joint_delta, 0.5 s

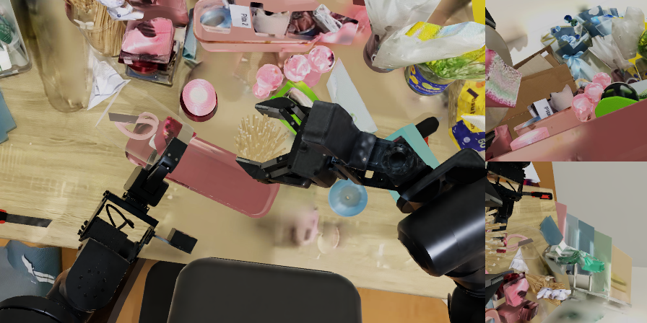R joints -21 -24 21 -152 -30 84 37, 315 28 397, 18 86 -47, 98 -21 0, 70. L joints 35 28 -17 -110 -97 10 20, 343 163 169, 92 -40 0, 15 33 -93, 94. Camera 149 20 1160, 17 2 -99, 14 -99 0

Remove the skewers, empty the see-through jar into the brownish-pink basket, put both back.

R500500500500500500500473 L492492484522372555478475
